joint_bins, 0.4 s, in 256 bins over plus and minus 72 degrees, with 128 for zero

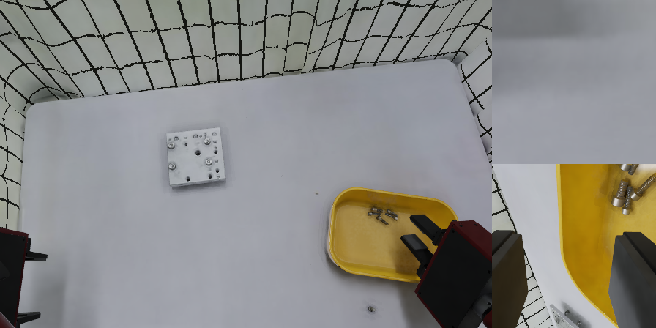R joints 107 -100 43 103 -22 -81 -41, 425 -205 126, 74 16 -65, -67 15 -73, 34. L joints -123 -117 79 -106 39 130 -67, 378 433 132, 0 0 -100, 100 -2 0, 78. Camera 376 111 720, 30 -5 -95, -7 -100 3

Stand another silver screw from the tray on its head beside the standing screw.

167 104 160 87 149 86 149 144 128 128 128 128 128 128 128 254
